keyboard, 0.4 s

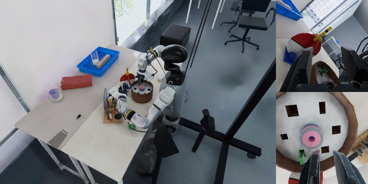R 21 831 927, -10 99 -11, -64 -15 -75, 17. L -100 797 872, -3 -9 100, 63 -78 -5, 38. Camera 966, 1 70 71, 100 -1 0

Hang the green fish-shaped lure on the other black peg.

R> d1 f3 w22 i6 q2 L> d8 r10 w8 i6 e2 l4
